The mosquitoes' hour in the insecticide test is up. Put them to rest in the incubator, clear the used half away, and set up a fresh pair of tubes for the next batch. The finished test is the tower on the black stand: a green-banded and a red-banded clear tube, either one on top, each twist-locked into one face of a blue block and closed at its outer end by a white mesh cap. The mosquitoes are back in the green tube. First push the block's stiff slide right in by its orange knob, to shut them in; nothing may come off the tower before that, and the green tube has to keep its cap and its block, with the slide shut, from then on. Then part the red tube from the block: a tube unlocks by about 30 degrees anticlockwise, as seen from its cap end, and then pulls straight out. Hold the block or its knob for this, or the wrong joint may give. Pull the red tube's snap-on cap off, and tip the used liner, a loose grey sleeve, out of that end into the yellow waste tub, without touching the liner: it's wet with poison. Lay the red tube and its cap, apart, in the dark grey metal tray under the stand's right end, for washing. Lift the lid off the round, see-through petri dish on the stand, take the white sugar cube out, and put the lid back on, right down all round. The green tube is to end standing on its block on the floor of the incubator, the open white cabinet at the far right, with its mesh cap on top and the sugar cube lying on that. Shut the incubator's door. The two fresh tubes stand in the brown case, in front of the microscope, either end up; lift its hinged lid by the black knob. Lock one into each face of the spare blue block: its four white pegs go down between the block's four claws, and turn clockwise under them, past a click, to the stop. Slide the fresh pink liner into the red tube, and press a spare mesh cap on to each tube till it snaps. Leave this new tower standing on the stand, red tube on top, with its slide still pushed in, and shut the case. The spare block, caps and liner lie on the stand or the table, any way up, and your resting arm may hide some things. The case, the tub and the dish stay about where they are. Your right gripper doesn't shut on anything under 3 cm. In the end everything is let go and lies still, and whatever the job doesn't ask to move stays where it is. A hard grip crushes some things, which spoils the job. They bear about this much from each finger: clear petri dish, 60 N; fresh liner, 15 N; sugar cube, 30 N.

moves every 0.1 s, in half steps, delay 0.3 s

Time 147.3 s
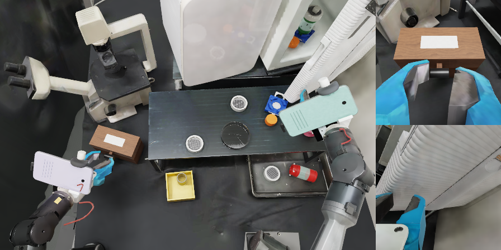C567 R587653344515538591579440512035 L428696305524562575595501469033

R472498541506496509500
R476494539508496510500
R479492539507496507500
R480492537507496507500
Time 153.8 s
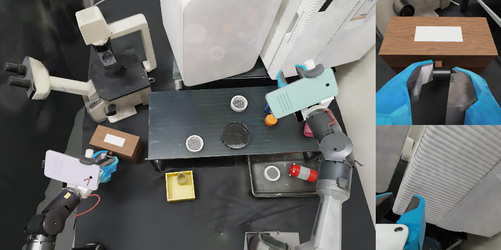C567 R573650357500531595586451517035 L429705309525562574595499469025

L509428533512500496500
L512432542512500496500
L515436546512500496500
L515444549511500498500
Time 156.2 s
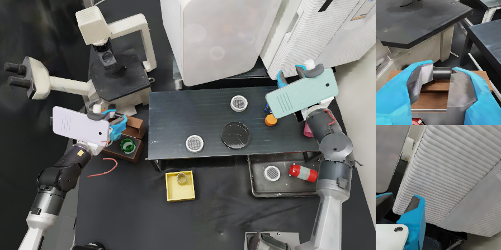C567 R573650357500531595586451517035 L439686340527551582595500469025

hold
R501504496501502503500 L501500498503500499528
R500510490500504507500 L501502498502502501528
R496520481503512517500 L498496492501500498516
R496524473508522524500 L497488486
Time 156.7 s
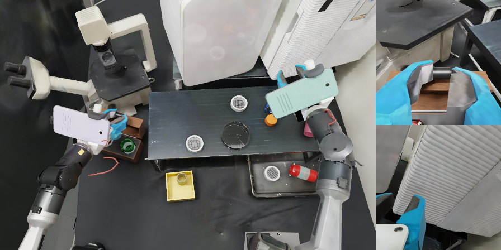C567 R573651357499532595586451517035 L439686340527551582595500469035

R497526476514532526500 L492478468
R496528481518538524500 L488470451
R501526481523540520510 L489480434
R505524479524540518510 L492494427498498499500
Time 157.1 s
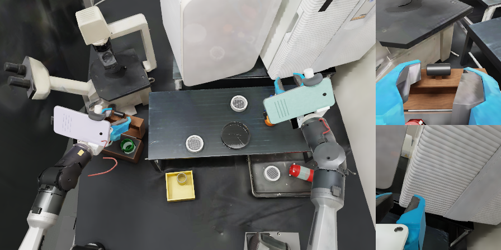C567 R572656352505530595591460508035 L439686339527551582595501468051

R507518476525536517520 L498518421
R507516476523532516516 L502536419
R506510477520528513507 L506538427497498501500
R507514476515526517519 L509540429
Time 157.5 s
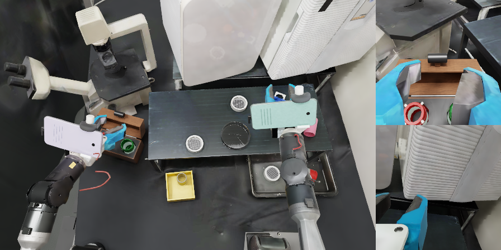C567 R569663348522522595594470485053 L436683328526551582595501470051

R509520477509524523519 L507534437
R509526477504522522508 L503532442502500497500
R508522484502516518500 L504520459
R506522485499514516505 L506514466
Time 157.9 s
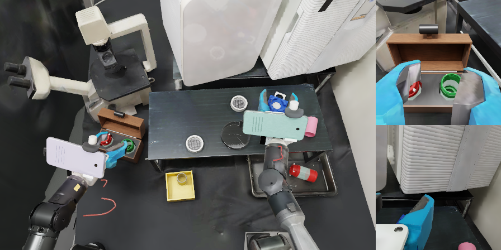C567 R569665344532516593594481471077 L437691316525553581595501470051

R503520485497512515505 L507510471
R503520485497512515500 L505510475
R505514486497510512500 L503510478504500498500
R503510488499508509500 L502508479
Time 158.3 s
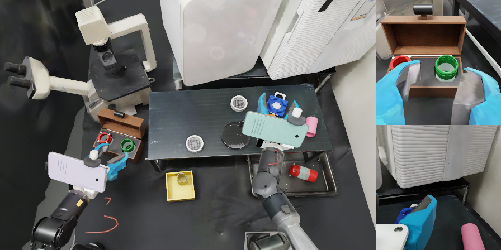C567 R569669341538520590593492463082 L437695309526552581595500470051

R503504492498508506500 L502506482
R503500492500508507500 L503502485
R503500492500508507500 L503504485504502498500
R502498494500506507500 L503506485
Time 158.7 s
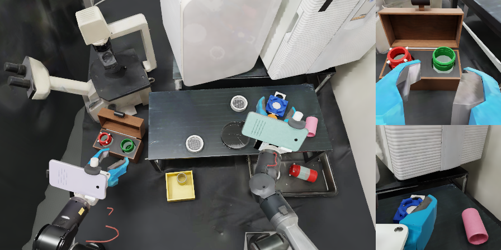C567 R569672339540524589592496460082 L437697307526551582595500470051

R499492497501504506500 L502504489
R500490500 L503498495
R502488501 L504496498
R502486501 L504494498
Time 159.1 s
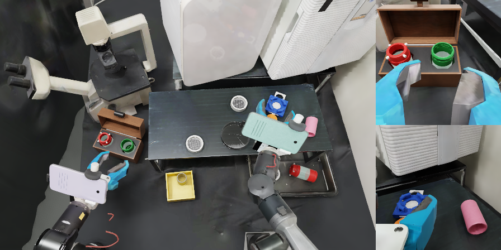C567 R569673338541527587590499457082 L437698305526551582595501469051

R502486501 L505494496
R501488503 L504496498
R501490503 L504498498
R502494501
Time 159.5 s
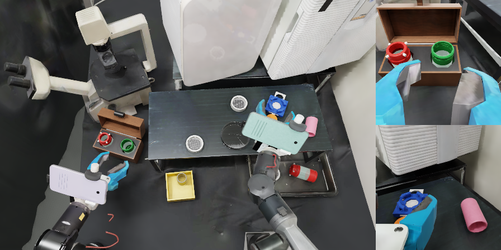C567 R569673338542527587590500457082 L437698305526551582595501469051

L503496499
L502496501
hold
hold
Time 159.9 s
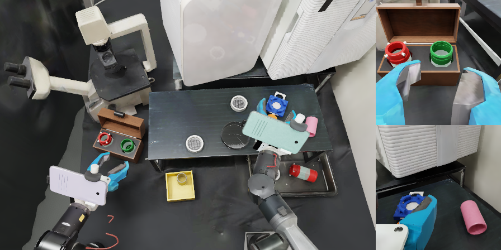C567 R569672338542526587590500456082 L438698304527550582595500469051

hold
hold
hold
R502506504
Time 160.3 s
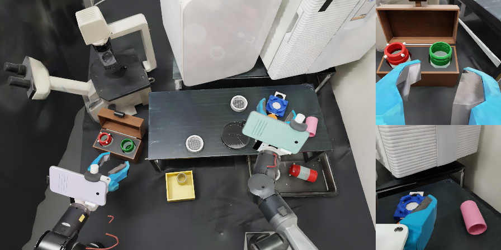C567 R569672338542526587590500456082 L438698304527550582595500469051

R503512507
R505522511
R504534515
R503548517
R500552514497496498500
R498544511497496498500
R499538509496496499500
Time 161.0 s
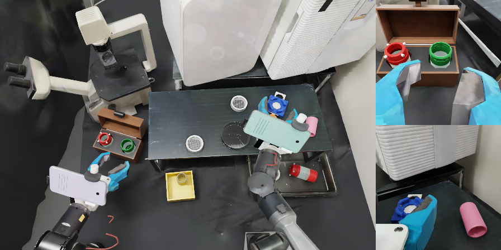C567 R570673340543524587589502455082 L438698304527550582595500469051

R500536507496496499500
R500538507496496499500
R498540506494498498500
R499540504494498498500
